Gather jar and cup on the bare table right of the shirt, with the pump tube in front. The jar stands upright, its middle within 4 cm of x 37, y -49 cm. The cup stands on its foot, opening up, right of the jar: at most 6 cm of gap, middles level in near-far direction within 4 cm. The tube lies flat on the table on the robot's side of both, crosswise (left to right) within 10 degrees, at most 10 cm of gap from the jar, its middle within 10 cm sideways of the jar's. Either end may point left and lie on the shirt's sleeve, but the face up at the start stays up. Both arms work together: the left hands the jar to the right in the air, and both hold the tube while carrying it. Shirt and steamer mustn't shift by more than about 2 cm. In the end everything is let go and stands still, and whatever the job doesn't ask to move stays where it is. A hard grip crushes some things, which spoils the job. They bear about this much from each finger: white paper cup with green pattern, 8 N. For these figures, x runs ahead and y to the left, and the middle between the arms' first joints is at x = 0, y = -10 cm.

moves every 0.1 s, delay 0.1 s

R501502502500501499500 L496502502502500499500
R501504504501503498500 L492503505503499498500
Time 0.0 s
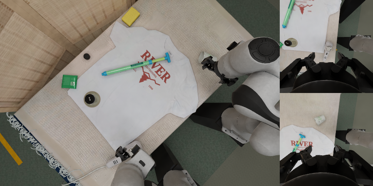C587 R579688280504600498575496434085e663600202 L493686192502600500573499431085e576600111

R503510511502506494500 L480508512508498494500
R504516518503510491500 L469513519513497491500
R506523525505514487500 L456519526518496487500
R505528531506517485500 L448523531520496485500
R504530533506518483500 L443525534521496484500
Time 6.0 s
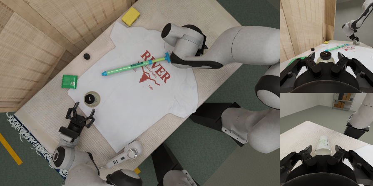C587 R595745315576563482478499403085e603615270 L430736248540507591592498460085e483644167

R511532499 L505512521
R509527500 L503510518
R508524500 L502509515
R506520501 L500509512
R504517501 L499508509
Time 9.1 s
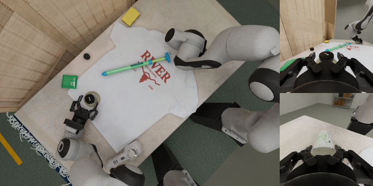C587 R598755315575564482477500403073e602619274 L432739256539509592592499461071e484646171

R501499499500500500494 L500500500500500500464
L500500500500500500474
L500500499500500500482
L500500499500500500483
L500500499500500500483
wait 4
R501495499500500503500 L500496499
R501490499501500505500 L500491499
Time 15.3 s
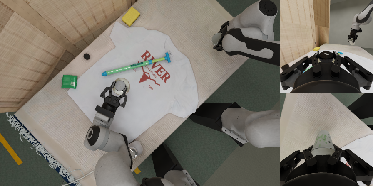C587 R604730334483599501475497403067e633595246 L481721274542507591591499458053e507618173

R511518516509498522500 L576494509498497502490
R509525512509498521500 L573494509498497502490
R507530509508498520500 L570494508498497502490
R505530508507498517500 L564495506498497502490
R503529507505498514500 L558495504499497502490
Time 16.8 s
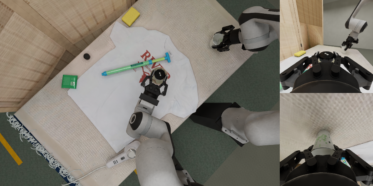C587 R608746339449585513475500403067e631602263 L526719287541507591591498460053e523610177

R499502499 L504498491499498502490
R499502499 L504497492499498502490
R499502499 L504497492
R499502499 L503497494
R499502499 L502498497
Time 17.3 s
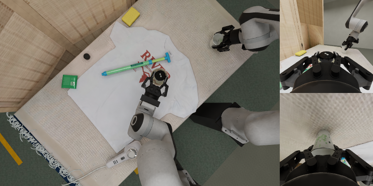C587 R607746339448584513476500403067e631602263 L527719285539508592592499461053e524609176

R499502499
hold
L498502501
L498502501
L498502501
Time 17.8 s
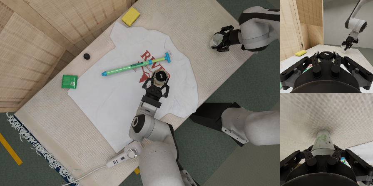C587 R607747339448584512477500403067e631602263 L527718285539509592592500461053e526608175

L498502501
L499502501
L499502502
L500502502
L500502502
L500502502
L500501502
L500501502
L500500502
L500500502
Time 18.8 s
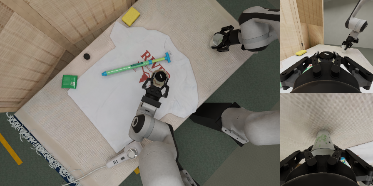C587 R607747339448584512477500403067e631602263 L527719285539509592592499461053e525608175

hold
hold
hold
hold
hold
R500499500500500500518
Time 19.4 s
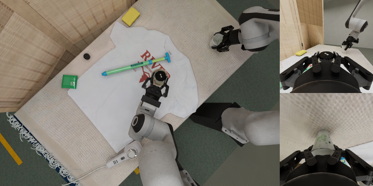C587 R607747339448584512477500403067e631602263 L527719285539509592592499461053e525608175

R500499500500500500518
R500499500500500500515
R500499500500500500507
hold
hold
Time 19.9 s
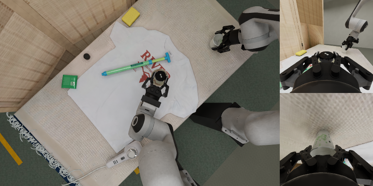C587 R607747339448584512477500403085e632601262 L527719285539508592592500461053e525608175

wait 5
R502494500
R504488499
R507471498
R511455495
R503438486499501499500
R494428475498502498500
R473433462496503495500
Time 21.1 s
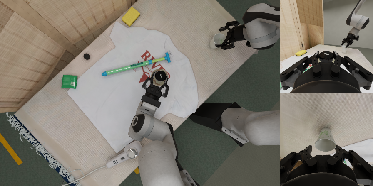C587 R609735341450586512478501403085e634598253 L527719285539508592592500461053e525608175

R456443452495504492500
R443456447494504490500
R440467447495505488500
R442473450496506488500
R445476454497506487500
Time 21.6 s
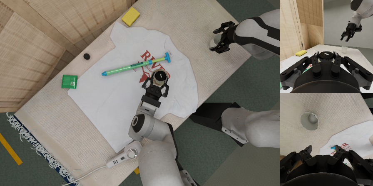C587 R587717325459591506476496403085e636593231 L527719285539508592592500461053e525608175

R447476457497506487500
R448476459497507487500
R447477459496507488500
R446477459495506488500
R444480460495506488500
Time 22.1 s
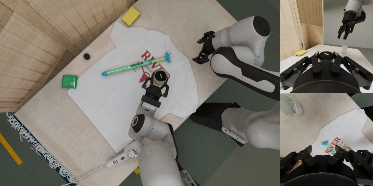C587 R565709310473596504471496404085e634593219 L527719285539509592592499461053e525608175

R443483461495506488500
R444491462495506488500
R444497464495506488500
R448505468495505489500
R451510472494505490500
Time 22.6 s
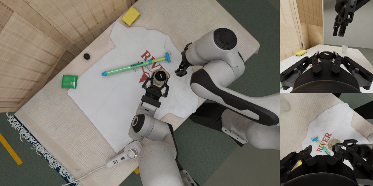C587 R543704293487599501466496406085e630593219 L527719285539508592592499461053e525608175

R458512477494505491500
R462511481495504492500
R469510485496504493500
R474508487496504494500
R481506491497503495500
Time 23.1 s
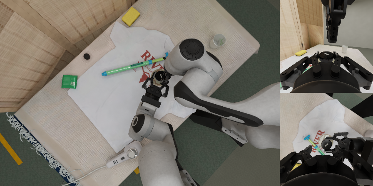C587 R530708285494600497463495407085e624594227 L527719285539508592592499461053e525608175

R487504494498503496500
R493502498499502496500
R497501499499502497500
R499501500500502497500
R500501500500502497500
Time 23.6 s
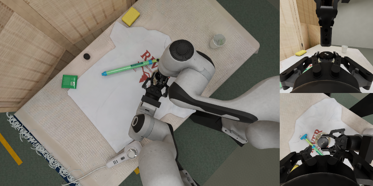C587 R527708283496600495463493407085e622594232 L527719285539509592592499461053e525608175

R500501500500502497500
R500501500500502497500
hold
hold
hold
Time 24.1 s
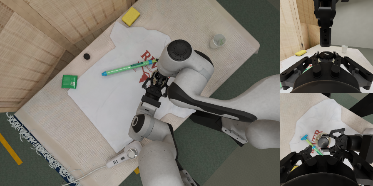C587 R527708283498600495461495408085e621594233 L527719285539509592592499461053e525608175

hold
hold
R501501500500500500483
R502503500500500500483
R502509500500500500486
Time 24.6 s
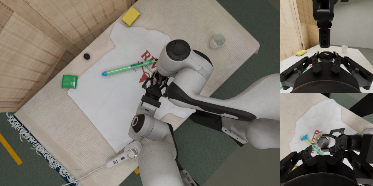C587 R526709283498600495461494408073e621595234 L527719285539509592592499461053e525608175

R503515500500500500495
R503520500
R502522500
R501520501
R500518501502500503500
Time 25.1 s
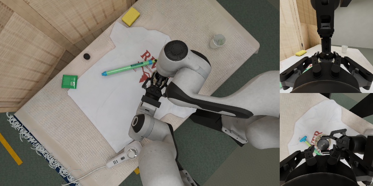C587 R527714283501600493461494408068e620595236 L527719285539509592592499461053e525608175

R500516501502500503500
R500515501503500503500
R501511501503500502500
R501511501502500502500
R501511502502500502500
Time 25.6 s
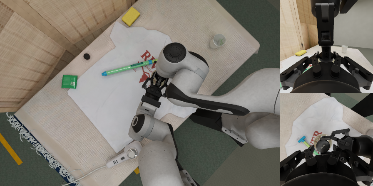C587 R527717283500600493461494408068e619596239 L527719285539509592592499461053e525608175

R500510502502500503500
R500510502502501503500
R501508502502501503500
R501506502502500502500
R501504502502500502500
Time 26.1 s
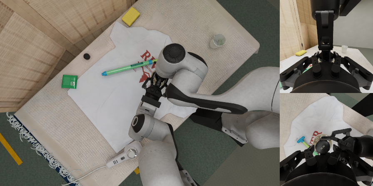C587 R527719283500600493461493408068e618596240 L527719285539509592592499461053e525608175

R501504503502500502500
R501503502502500503500
R501503502502500502500
R502502501
R502500501
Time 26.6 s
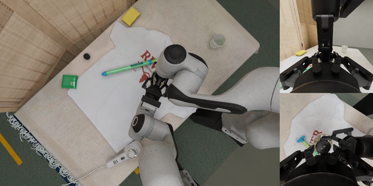C587 R527721283498600494461494408068e618596240 L527719285539509592592499461053e525608175

R502499501
R501498501
R501498500
R501498500
R501498500
R502498500
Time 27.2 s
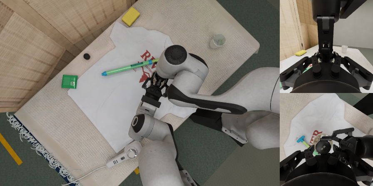C587 R527721283498600495461494408068e618596240 L527719285539509592592499461053e525608175

R502499500
hold
hold
R500500500500500500467
R500500500500500500467
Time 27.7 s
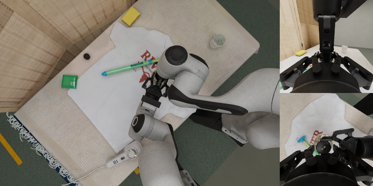C587 R527720283498600495461495408065e618596239 L527719285539509592592500461053e525608175

R500500500500500500470
R500500500500500500479
R500501500499500500483
R500501500499500500482
R500501500499500500482
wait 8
L500499500500500500516
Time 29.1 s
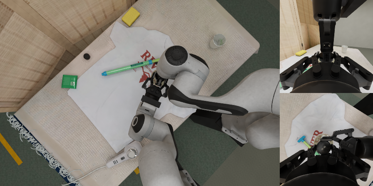C587 R527720283498600495461495408052e618596239 L527719285539509592592500461053e525608175

L500499500500500500516
L500499500500500500516
L499502499499500501508
R496496500 L500506498
R496494500 L500508498
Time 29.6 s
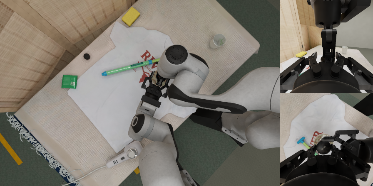C587 R529722283499600494461494408052e618596240 L527717286539507592592501461068e526608175

R495494500 L500508498
R496494500 L500507499
R497495500 L499506500
R498496499 L499505501
R500497499 L499504501
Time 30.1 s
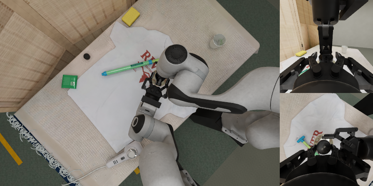C587 R527721283498600494461494408052e618596240 L527718285539509592592500461068e526608175

R503498503 L497502496
R506499508 L495501491
R512500519 L484499481499501500500
R517501529 L475497472499501501500
R527501538 L464494478495505506500
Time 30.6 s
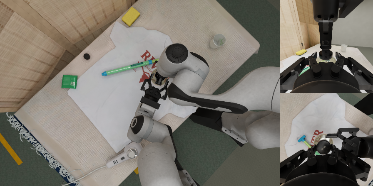C587 R528720286497600495461494408052e619596240 L524720281540511591592501460068e525608174

R535502543500499499490 L458490487492509510500
R543503538500496499490 L454489502489512513500
R550504531500494499490 L450489515488513515500
R555505522501493499490 L449491523487513516500
R559505515501493499490 L449495526486513517500
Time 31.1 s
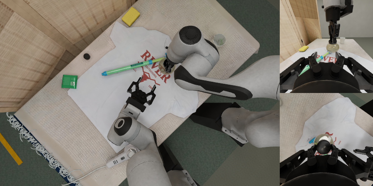C587 R542721302497600494465494406052e621596241 L507719278549531581584509446068e523607171

R561504513502493499490 L449499527486513517500
R562504513502493499490 L449503529486513517500
R562504514503493499490 L450507530486514516500
R561505514503493500490 L450508531485514516500
R560506514503493500490 L449509532485514516500
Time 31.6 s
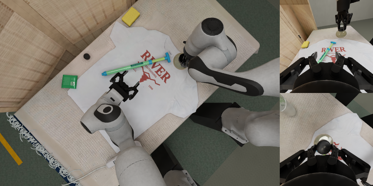C587 R562722308499600494474494404052e626594236 L487717283553556564569515429068e520611174

R559506515503493500490 L448508532485513516500
R559506515503492500490 L450508532486514516500
R558506515503492501490 L452508531486515515500
R556512514503492501490 L456513529485515515500
R554517513503492500490 L460518527485515515500
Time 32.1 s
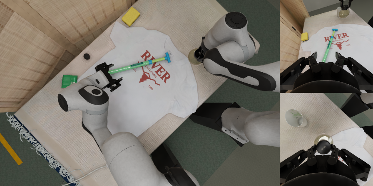C587 R583724315499600495483495402052e629593234 L468719290546578542552515416068e514621184

R539531508503492500490 L469525524485514515500
R524542504502492499490 L476531522485514514500
R512543501502493499490 L485534518486513513500
R504540500501495499490 L491535516487512512500
R503532501501497499490 L496533513489511511500
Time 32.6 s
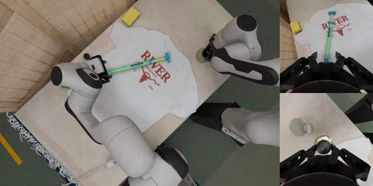C587 R592734316499600497490497401052e630594238 L457729293535591520535507407068e511635194

R503525502 L499531510490509510500
R503520502 L501525508492507508500
R504517503 L502520507493506507500
R504514502 L502513506495504505500
R504512502 L502508506496503504500
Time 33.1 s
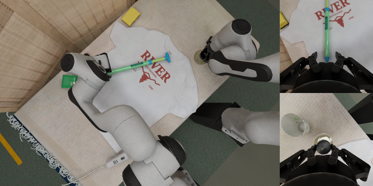C587 R592739316499600496493496400052e629595244 L457739294527596509525502403068e512643199

R504510502 L502503506497502502500
R504509502 L503501506
R504509502 L504500505
R504508502 L505500504
R503508501 L505499504
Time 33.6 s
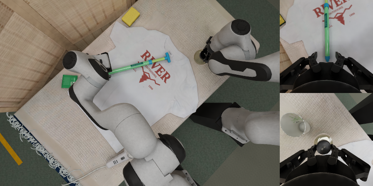C587 R592740317500600497493497400052e629595245 L456741295525596508524501403068e512645200

R502506499 L506499504
R500503499 L505500504
L504500503
L502501502
hold
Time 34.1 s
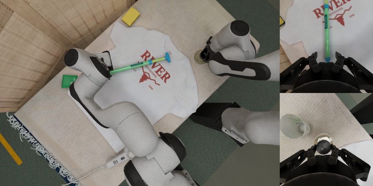C587 R593741317500600498492498400052e629596246 L458740296525597506524500403068e513646201

hold
hold
hold
hold
hold
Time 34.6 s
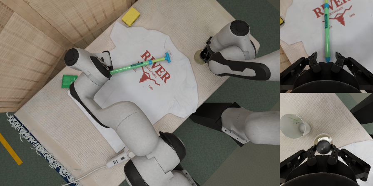C587 R592741317500600498492498400052e629596246 L457741296525597505524499403068e513647201

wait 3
R501500499499500500517
R501500499499500500517
R501500499499500500517
R501500499499500500511
hold
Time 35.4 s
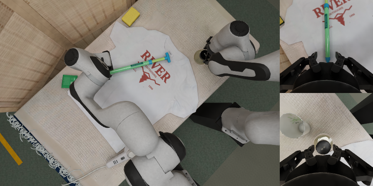C587 R592741317500600498492498400070e629596246 L457741296525597505524499403068e513647201

hold
hold
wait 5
R500494500
R500488500500498500500
R497472501501496500500
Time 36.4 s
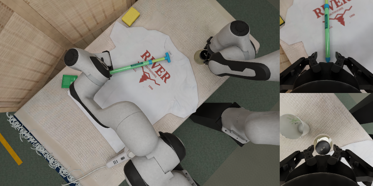C587 R593741316500600496491496400070e629595245 L457741296525597506524500403068e513647201

R495456502501495500500
R476450500502493500500
R460450498502492501500
R442466495502491501500
R432482493501491500500
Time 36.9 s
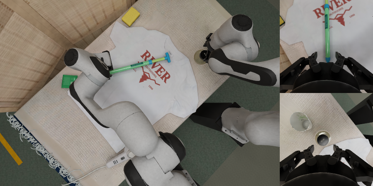C587 R584727316500600498499498400070e629594237 L457740296525597506524500403068e513647201

R428495493501493500500
R426502495500494499500
R426506498500495499500
R425508501499495499500
R424508502499495499500
